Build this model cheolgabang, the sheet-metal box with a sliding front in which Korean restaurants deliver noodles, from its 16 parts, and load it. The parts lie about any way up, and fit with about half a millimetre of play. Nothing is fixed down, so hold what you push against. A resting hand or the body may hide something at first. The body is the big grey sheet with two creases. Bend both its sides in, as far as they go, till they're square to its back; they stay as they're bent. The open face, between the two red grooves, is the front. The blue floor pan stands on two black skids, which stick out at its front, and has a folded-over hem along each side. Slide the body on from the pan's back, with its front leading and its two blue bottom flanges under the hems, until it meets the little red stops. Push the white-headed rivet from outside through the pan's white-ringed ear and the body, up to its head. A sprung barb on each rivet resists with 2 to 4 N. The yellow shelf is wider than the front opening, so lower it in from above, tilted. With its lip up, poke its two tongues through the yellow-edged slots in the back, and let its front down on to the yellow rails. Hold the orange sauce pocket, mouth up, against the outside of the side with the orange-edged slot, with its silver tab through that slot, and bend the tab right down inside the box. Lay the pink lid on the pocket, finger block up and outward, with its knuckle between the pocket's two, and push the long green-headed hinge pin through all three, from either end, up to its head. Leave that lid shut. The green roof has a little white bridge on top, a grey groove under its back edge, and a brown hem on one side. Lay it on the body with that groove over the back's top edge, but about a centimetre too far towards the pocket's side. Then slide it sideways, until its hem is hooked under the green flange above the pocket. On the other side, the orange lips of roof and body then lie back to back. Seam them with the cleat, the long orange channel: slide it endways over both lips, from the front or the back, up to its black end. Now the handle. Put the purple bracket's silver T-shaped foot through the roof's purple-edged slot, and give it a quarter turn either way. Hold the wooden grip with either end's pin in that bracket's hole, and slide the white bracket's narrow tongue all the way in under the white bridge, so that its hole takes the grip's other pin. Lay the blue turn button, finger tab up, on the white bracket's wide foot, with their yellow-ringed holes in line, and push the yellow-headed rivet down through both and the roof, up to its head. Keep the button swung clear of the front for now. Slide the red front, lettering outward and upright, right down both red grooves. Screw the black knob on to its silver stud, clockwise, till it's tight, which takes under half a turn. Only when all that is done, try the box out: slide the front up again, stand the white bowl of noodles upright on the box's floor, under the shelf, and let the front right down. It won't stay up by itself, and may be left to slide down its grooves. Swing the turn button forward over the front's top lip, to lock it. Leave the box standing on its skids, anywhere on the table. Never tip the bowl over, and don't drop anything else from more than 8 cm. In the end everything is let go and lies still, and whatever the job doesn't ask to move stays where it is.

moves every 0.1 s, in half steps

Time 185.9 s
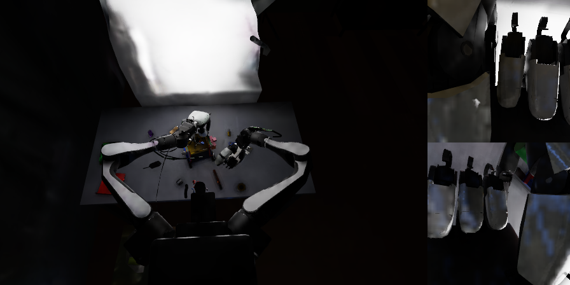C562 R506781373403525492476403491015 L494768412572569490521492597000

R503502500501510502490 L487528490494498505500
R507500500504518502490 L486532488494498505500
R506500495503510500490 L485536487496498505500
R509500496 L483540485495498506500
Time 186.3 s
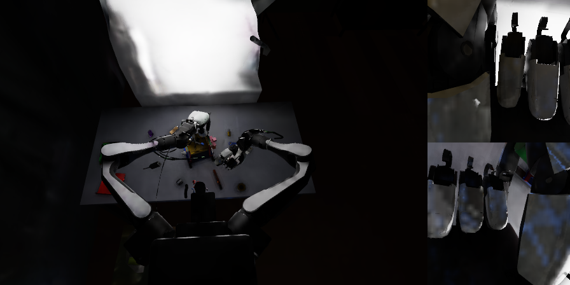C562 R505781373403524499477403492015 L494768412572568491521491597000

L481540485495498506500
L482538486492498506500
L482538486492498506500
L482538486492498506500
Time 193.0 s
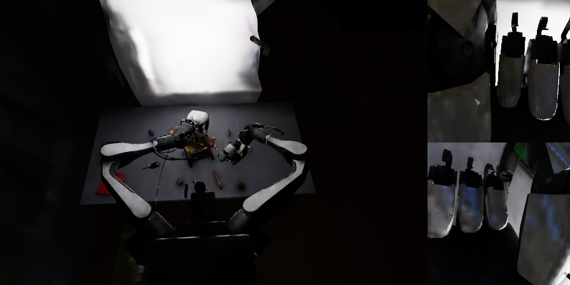C562 R511782379403524490477403490015 L492768413572569493520489597000

R521502514496496498490 L490538480489500506500
R514504515496496498490 L491538479489500506500
R506502501494496499490 L493538478490500503500
R499502498494496499490 L492538476490500503500
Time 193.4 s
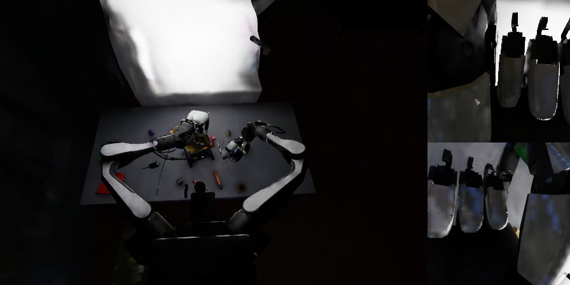C562 R513782383403524490477403490015 L492768413572570493520489597000

R497500500494496499490 L491538479491500504500
R497500502 L491538479491500504500
R498502504 L490538480491500504500
R498502501496496498490 L491538479491500504500
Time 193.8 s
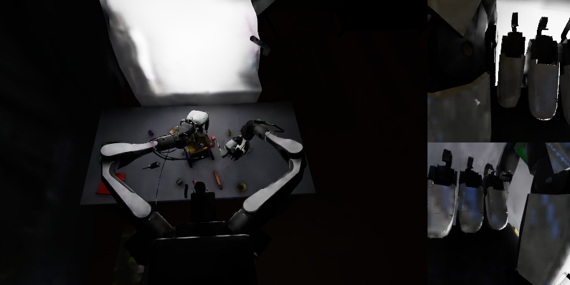C562 R513782386403524490477403490015 L492768413572569493520489597000

L491538479489500506500
R501500492496496498490 L491538479489500506500
R504502489496496498490 L491538479491500504500
R504502489496496498490 L493538478490500503500
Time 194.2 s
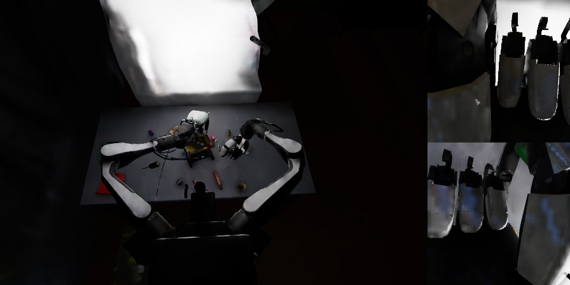C562 R512782386403524490477403490015 L492768413571570493520489597000

R504502489496496498490 L493538478490500503500
R504502489496496498490 L491538479491500504500
R503500490 L491538479491500504500
R501500494 L491538479489500506500
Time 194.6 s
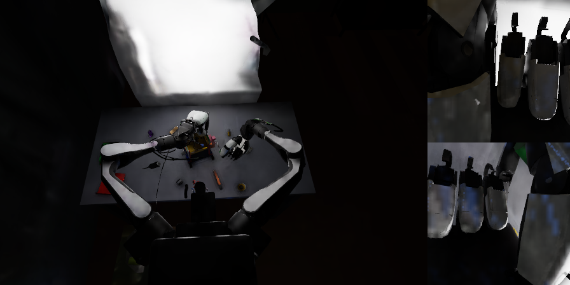C562 R512782385404524489477403491015 L492768413571570493520489597000

L491538479489500506500
L493538478490500503500
L493538478490500503500
L491538479490500503500
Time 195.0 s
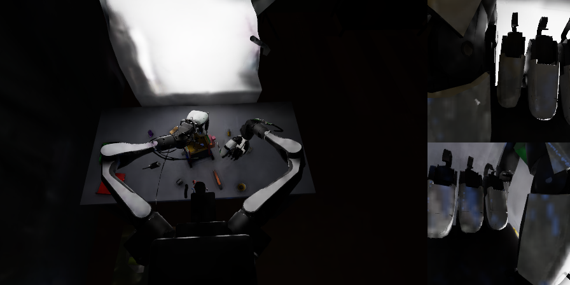C562 R512782385404524489476403491015 L492768413572569493520489597000

L491538479491500504500
L493538478491500504500
R495502496497500500490 L491538479489500506500
R491502492496500498490 L491538479489500506500
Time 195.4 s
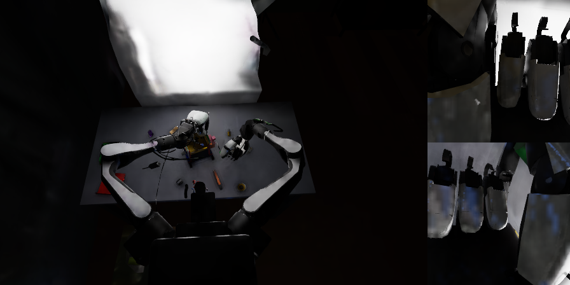C562 R512783385404525488476403492015 L492768413571570493520489597000

R487502493 L493538478490500503500
R486500495 L493538478490500503500
R489500496 L493538478491500504500
R493500498 L491538479491502504500
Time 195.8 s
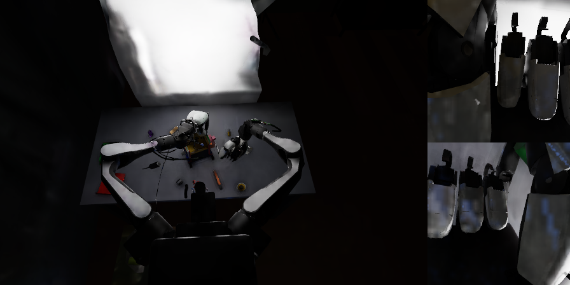C562 R511783384404525488475403493015 L492768413572569493519489598000

R509498496 L491538479491502504500
R524498492 L491538479489500506500
R527498472 L493538478489500506500
R524498459 L493538478490500503500
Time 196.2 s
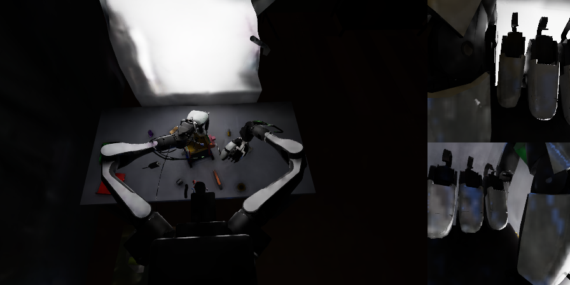C562 R513783381404525487476403492015 L492768413571570493520489597000

R516496465 L493538478490500503500
R496494478 L491538479491500504500
R482494489 L491538479491500504500
R476494488 L491538479491500504500
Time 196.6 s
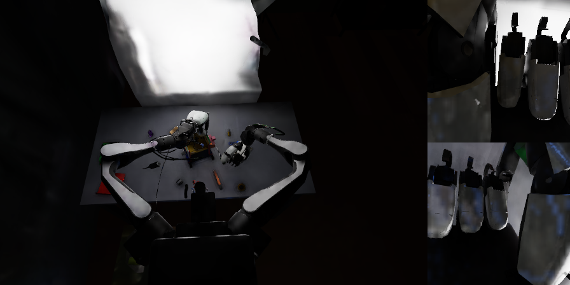C562 R513782376404526487475403494015 L492768413572569493520489597000

R477494490 L491538479491500504500
R483496491 L493538478489500506500
R489498496 L493538478489500506500
R491498502 L493538478490502503500
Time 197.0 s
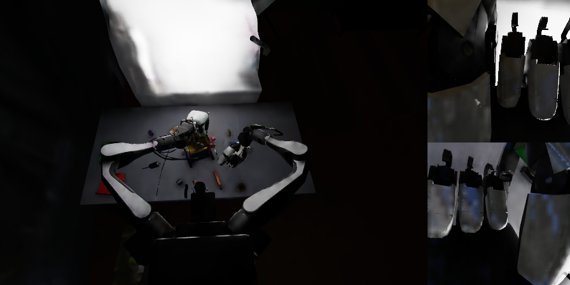C562 R510782374404525487475403493015 L492768413571570493520489597000

R488498507 L493538478490500503500
R486498508 L491538479491500504500
R485500507 L493538478491500504500
R491500504 L493538478491500504500
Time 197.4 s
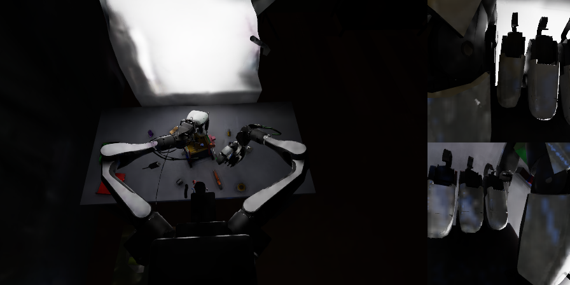C562 R507781375404525487476403493015 L492768413572569493520489597000

R497500502 L491538479489500506500
L491538479489500506500
L493538478490500503500
L493538478490500503500
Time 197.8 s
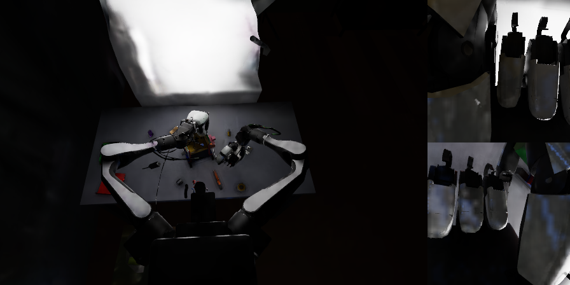C562 R507781375404525487476403493015 L492768413571570493520489597000

L493538478490500503500
L491538479491500504500
L491538479491500504500
R498498507 L491538479489500506500
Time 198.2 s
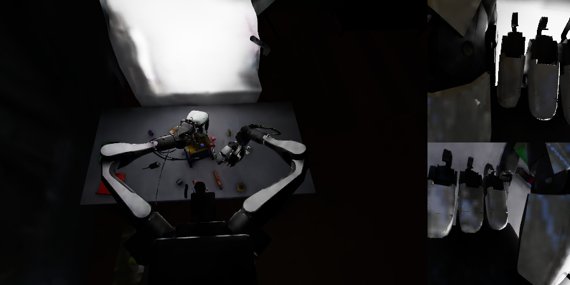C562 R507781376404525487476403493015 L492768413572569493519489597000

R494498512 L493538478489502506500
R494498512 L493538478490502503500
R493500510 L491538479490500503500
R494500512 L491538479490500503500
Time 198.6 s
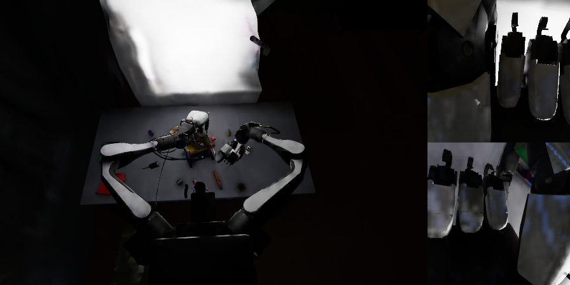C562 R506781378404525488475403493015 L492768413572569493520489597000

R493500510 L491538479491500504500
R491500512 L493538478491500504500
R493500513 L491538479489500506500
R494500512 L491538479489500506500
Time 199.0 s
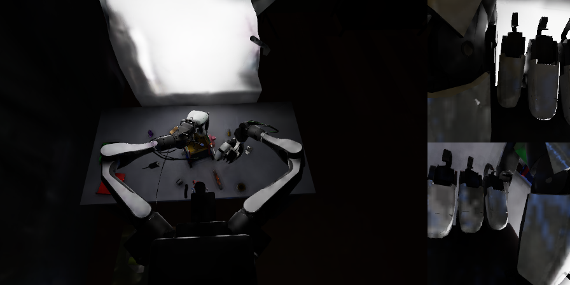C562 R505781380404526488475403493015 L492768413571570493520489597000

R493500510 L493538478490500503500
R494500512 L493538478490500503500
R493500510 L493538478491500504500
R494500512 L491538479491500504500
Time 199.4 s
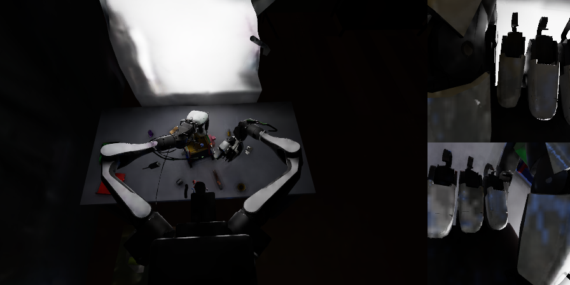C562 R504781383404526488475403492015 L492768413572569493520489597000

R493500513 L491538479491500504500
R493500513 L491538479491500504500
R494500509 L491538479489500506500
R494500509 L491538479489500506500
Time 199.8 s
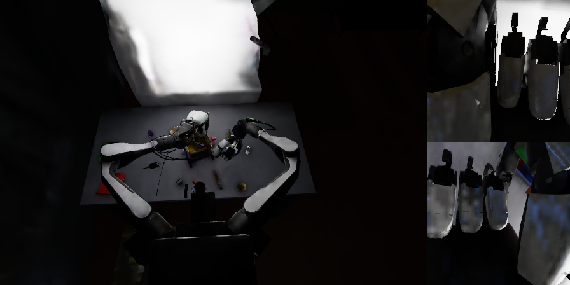C562 R504781385404526488475403493015 L492768413571570493520489597000

R493500510 L493538478491500504500
R493500513 L493538478490500503500
R494500509 L493538478490500503500
R494500509 L491538479490500503500
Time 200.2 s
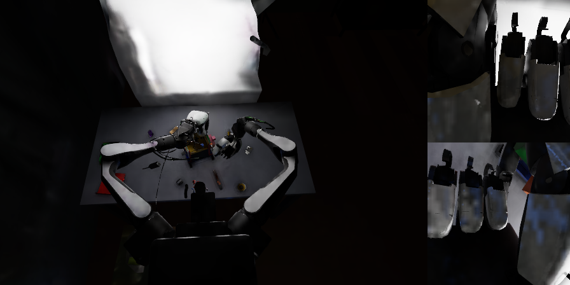C562 R503781387404526488475403493015 L492768413572569493520489597000

R493500510 L491538479491500504500
R493500513 L491538479489500506500
R494500509 L491538479489500506500
R494500509 L493538478491502504500
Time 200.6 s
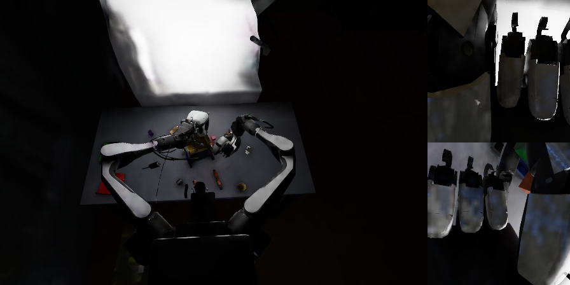C562 R502781389404526488475403493015 L492768413571570493520489597000

R493500510 L493538478490500503500
R491500514 L491538479490500503500
R494500509 L493538478491500504500
R494500509 L491538479491500504500
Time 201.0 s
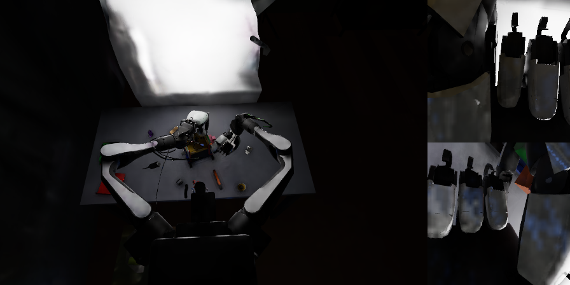C562 R501781391404526488475403492015 L492768413572569493520489597000

R493500510 L491538479489500506500
R491500514 L491538479489500506500
R493500510 L493538478490500503500
R494500509 L493538478490500503500
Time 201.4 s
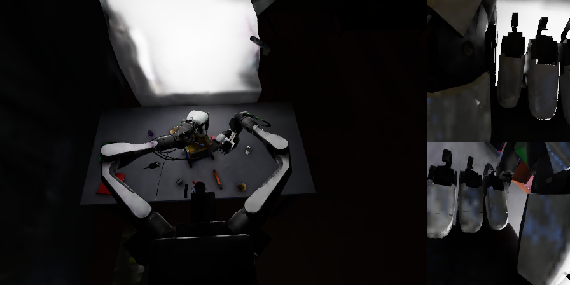C562 R500781393404526488475403493015 L492768413572570493520489597000

R493500510 L491538479491500504500
R493500513 L493538478491500504500
R494500509 L493538478491500504500
R493500508 L493538478489502506500
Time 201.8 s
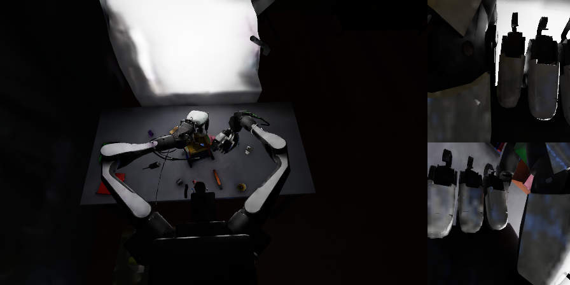C562 R500781394404526486475403494015 L492768413572569493519489597000

R493500508 L491538479489502506500
R493500508 L491538479490500503500
R493500508 L493538478490500503500
R493500508 L493538478491500504500
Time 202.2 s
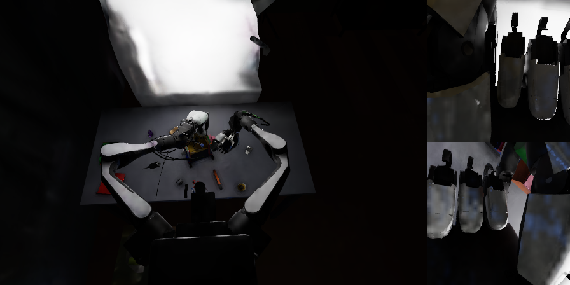C562 R500781394404526486475403494015 L492768413572569493520489597000

R500500500500500500490 L493538478491500504500
L491538479491500504500
L491538479491500504500
L491538479489500506500
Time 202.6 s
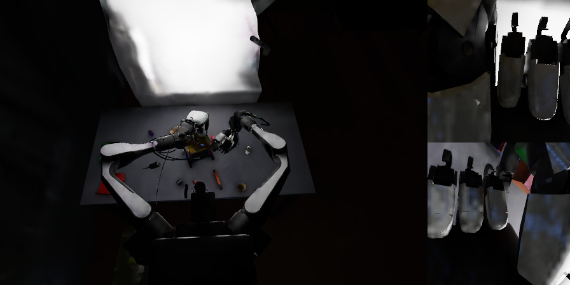C562 R500781394405526486475403494015 L492768413572570493520489597000

R500500500500500500523 L491538479489500506500
R500500500500500500523 L491538479490500503500
R504500502500500500518 L491538479490500503500
R504494502500500503512 L491538479491500504500
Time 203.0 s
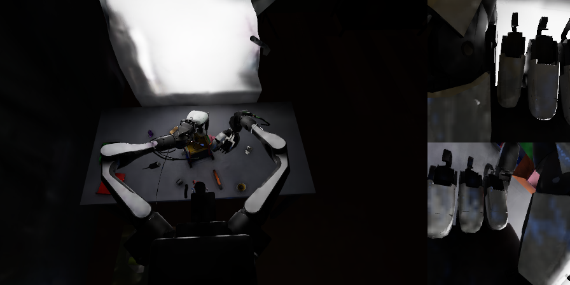C562 R501782395405527486474404493025 L492768413572569493519489598000

R527490502498502501509 L491538479491500504500
R551486501498500501506 L491538479489500506500
R553460500497500500506 L491538479489500506500
R551440501499500496505 L491538479491500504500
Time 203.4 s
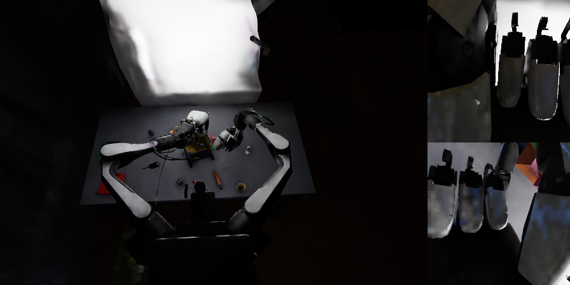C562 R506777396404526487475403493028 L492768413571570493520489597000

R539438498500498497505 L491538479490500503500
R522452486511498494500 L497514490494500502500
R513462480523498490500 L500490500500500500500
R511486469530494487500 L489466496499496498500
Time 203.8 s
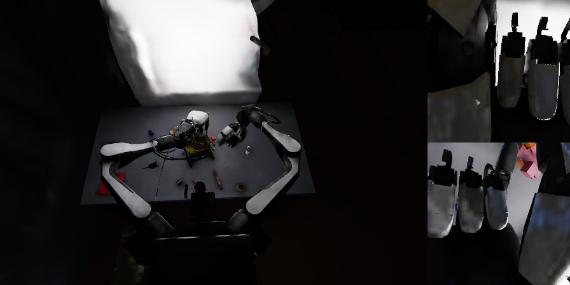C562 R508768396405530493472406483028 L492767412571570492520490598000

R513508470532494486500 L477442493499490498500
R517516472522494489500 L478448494499490498500
R515518473517494489495 L456474496497484500514
R513520480520496487495 L433496491496476501507
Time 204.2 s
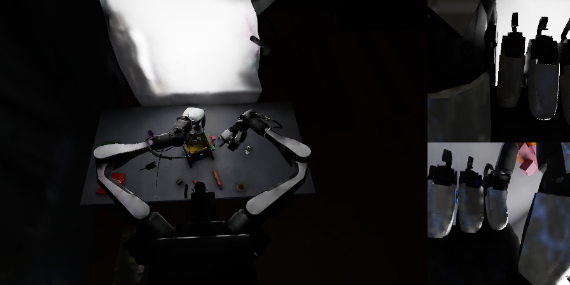C562 R508769394407536498466412467028 L486759411572570498512491599001

R512524476522496486500 L420500491496472501505
R511524474523494487485 L414502493495470504507
R512524476523494487486 L416504491495470504507
R512524476523496487490 L417504490495472504506
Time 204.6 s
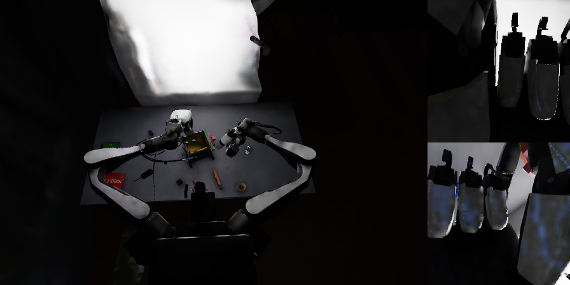C562 R508773392409541505462420453016 L472760410570571509494494600003

R512526476522496486485 L416504489495472504510
R513526475522494486487 L417502490495470504509
R512526476523494485494 L417500490495470504508
R510528477523496485500 L420500491495472504512
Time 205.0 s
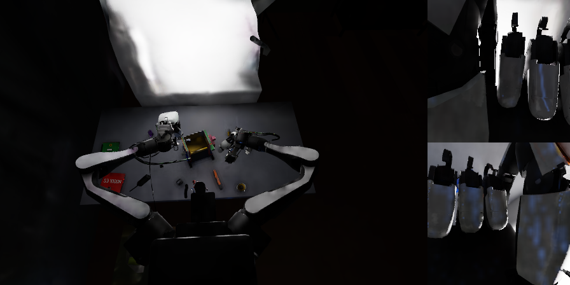C562 R508777390411544513457431441000 L457760408565573519475497597008

R506530475522494483500 L419500489495472504511
R505530476522494483500 L420500491496472501509
R498534481523494485500 L420500491496470501512
R495540484522496483500 L417500490495470504510
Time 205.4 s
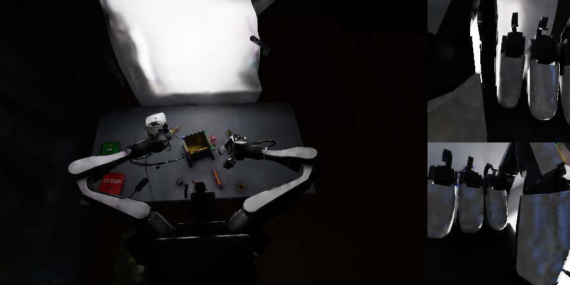C562 R507781388414547521453445431000 L442760406560575529458499591016

R487540483522496483500 L422500489495472504508
R468544491515494486500 L422500489497472502507
R456546501507494490500 L420500491497472502506
R447548510504498495500 L416502491495470504506
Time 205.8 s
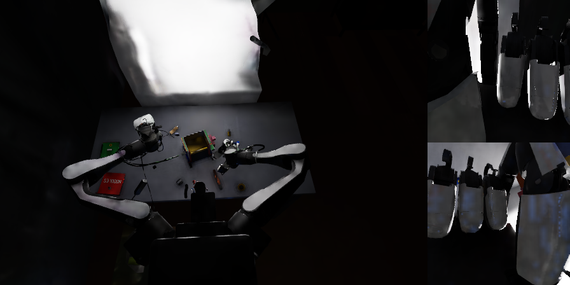C562 R501788387416549523452453426000 L430760405554576536444500583020

R469532509504500495500 L446502496497480502505
R491526502501498494500 L448506494498480501500
R503526500 L438512492498478501500
R511528504 L424514490495474504500
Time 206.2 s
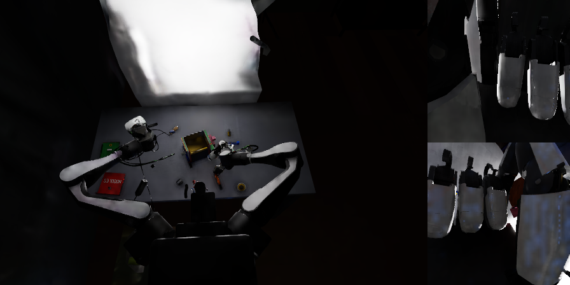C562 R496793388416549523452453426000 L418762403547578542432501573021

R514524499501500494500 L414516490495470504500
R511518492 L420520491495472504500
R512516489 L422524489495472504500
R512516489 L450516493497482502500
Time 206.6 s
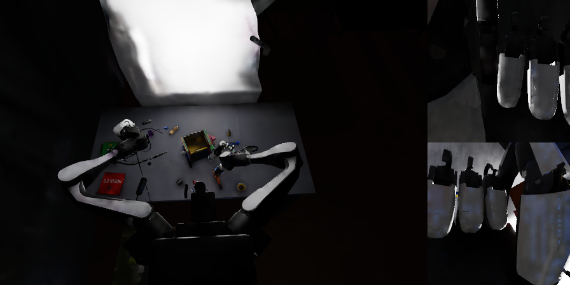C562 R496795389416548524452454425000 L403765402537580548419502559021

R517520487498500494500 L450516493497482502500
R521524484498500494500 L441522492496478501500
R524526482497500492500 L430528491494474502500
R524526482496500491500 L427526490495474504500
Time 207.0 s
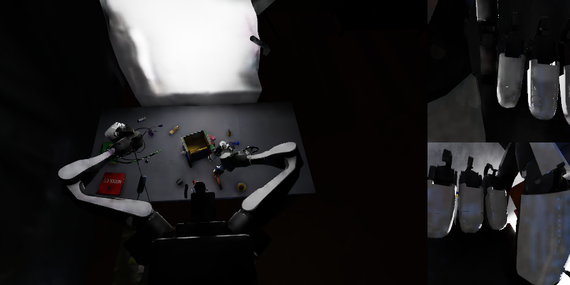C562 R496795389415546525453455424000 L393769401530581550413502549021

R524526482496500491500 L426524491495474504500
R522524483496500491500 L428526492494474502500
R522524483493500490500 L456516496497484500500
R522524483493500490500 L456516496498484501500
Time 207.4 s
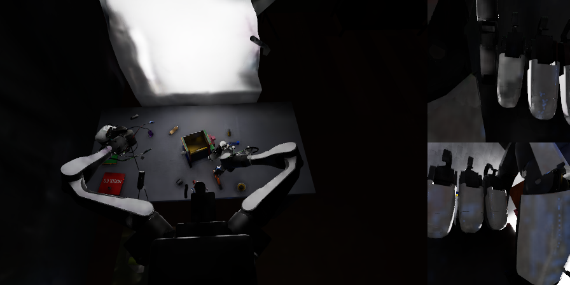C562 R496795389415546525453456424000 L379773399519583552406501533021

R522524483493500490500 L445522494497478502500
R522524483493500490500 L431528492494474502500
R522524483493502490500 L454518495497484502500
R522524483494502492500 L454518495497484502500
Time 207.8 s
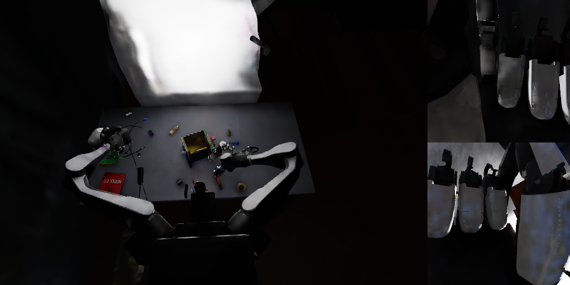C562 R496795389415546525453456424000 L367777398510584553402501519021

R522524483494502492500 L442522494497478502500
R522524483493500490500 L438526495496476501500
R522524483494500489500 L456518496498484501500
R522524483493500490500 L466516498498486501500
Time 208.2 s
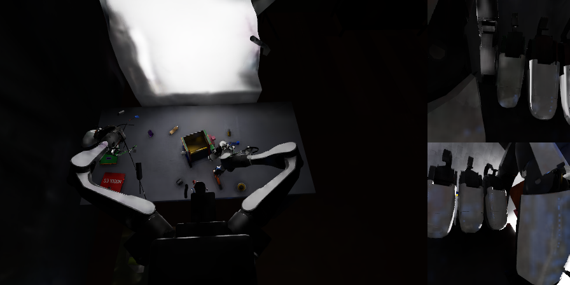C562 R496795389415546525453456424000 L357780397502585552400499505021

R522524483493500490500 L468516497497488500500
R522524483493502490500 L474518499497490500500
R522524483494502492500 L475512497498490501500
R522524483494502492500 L480510497498492501500
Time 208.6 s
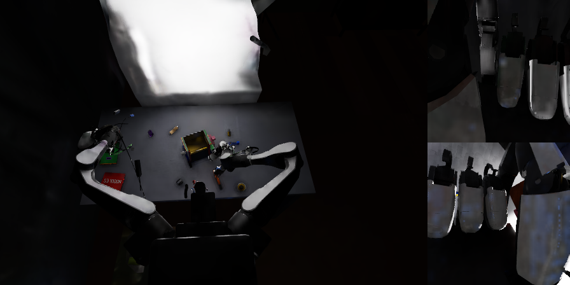C562 R496795389415546525453455424000 L351782396498586552400499498021

R522524483493500490500 L486510498497494500500
R522526483494500489500 L489510498497496500500
R522524483494500489500 L487508500500494500500
R522524483493500490500 L487508500
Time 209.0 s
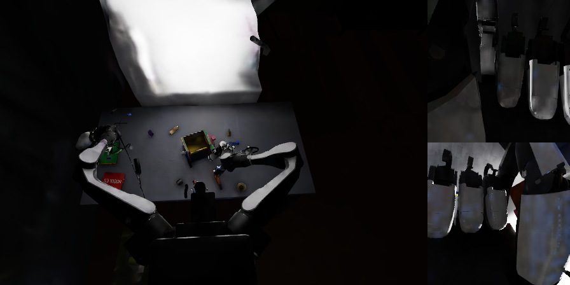C562 R496795389415546525453455424000 L349783396496586551400499494021

R521524481493500490500 L487508500497496500500
R522524483493502490500 L494506499
R522524483493502490500
R522524483494500492500
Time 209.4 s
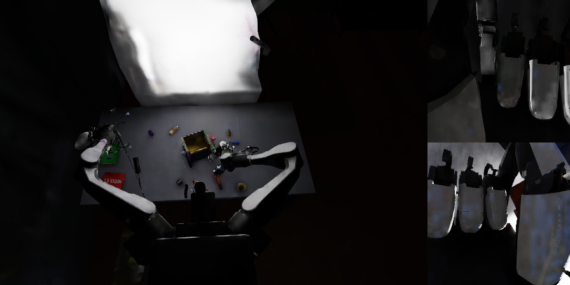C562 R496795389415546525453455424000 L347784396495587550400499492021

R521524481494500492500
R522524483493500490500
R522526483494500489500
R522524483494502489500
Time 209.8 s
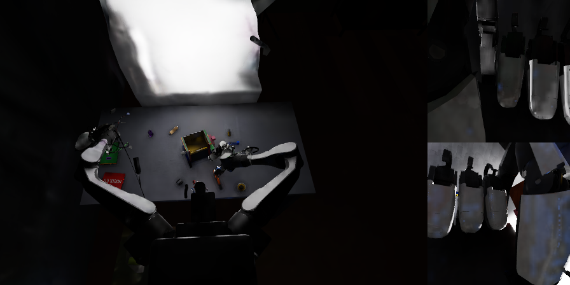C562 R496795389415546525453455423000 L347784396495587550400499492021

R522524483493502490500
R521524481493500490500
R521524481494500492500 L497522500503498500500
R522524483493502490500 L497538500
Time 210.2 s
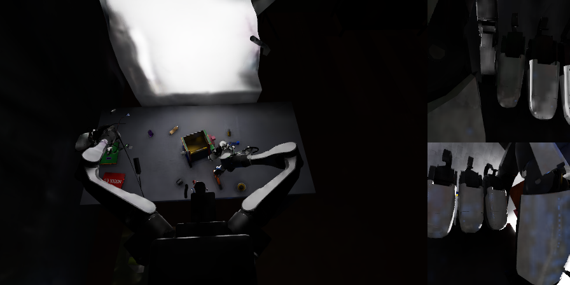C562 R496795389415546525453456424000 L346786395494586550400499491021

R522526483493502490500 L502544499
R522524483493500490500 L507540502
R521524481493500490500 L504532502
R522524483493502490500 L501522502
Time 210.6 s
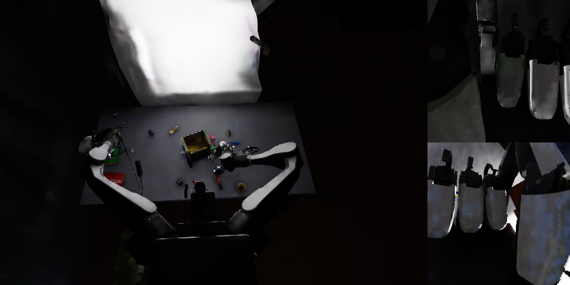C562 R496795389415546525453456424000 L347792395495586550400499492021

R522524483493502490500 L501518502
R522524483494500492500 L501516502
R521524481494500492500 L501516502
R522524483493500490500 L501516502
